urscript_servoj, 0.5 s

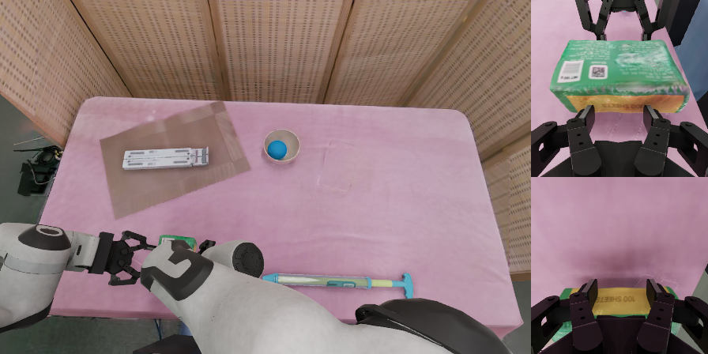R joints 33 21 26 -137 92 173 12, 285 180 45, 0 48 -88, -100 3 2, 55. L joints 55 10 -20 -154 -43 125 118, 293 304 56, 1 -73 -68, -100 1 -2, 55. Camera 226 -7 869, 39 2 -92, 8 -100 1
servoj([0.5744, 0.3633, 0.4594, -2.3932, 1.6120, 3.0222, 0.2012]) # right
rq_move(91) # right
servoj([0.9644, 0.1774, -0.3483, -2.6930, -0.7488, 2.1826, 2.0545]) # left
rq_move(89) # left

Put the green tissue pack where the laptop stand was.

servoj([0.5963, 0.4572, 0.4590, -2.2975, 1.7750, 3.0343, 0.0090]) # right
servoj([0.9559, 0.2878, -0.3559, -2.6784, -0.7625, 2.2364, 2.0854]) # left
